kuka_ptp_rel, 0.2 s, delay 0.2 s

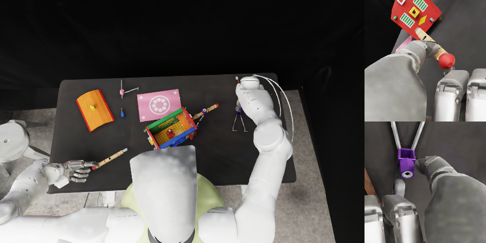R joints 90 -27 -40 39 -49 36 -20, 538 -347 43, -43 5 -90, -73 57 38, 28, tips -42 -74 200, -38 -108 198, -20 -74 103, 1 -77 96, 20 -84 87. L joints 54 -86 -10 84 3 45 -20, 259 341 82, -3 -100 -1, 0 1 -100, 13, tips -41 82 195, -40 103 195, -20 74 102, 0 76 96, 18 82 86. Camera 58 -20 1217, 33 -2 -94, -3 -100 1

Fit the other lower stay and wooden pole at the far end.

R: PTP_REL {A1 -0.23, A2 -0.07, A3 -0.06, A4 0.05, A5 -0.05, A6 -0.28, A7 0.09}
R: GRIP(30.2)
L: GRIP(0.0)
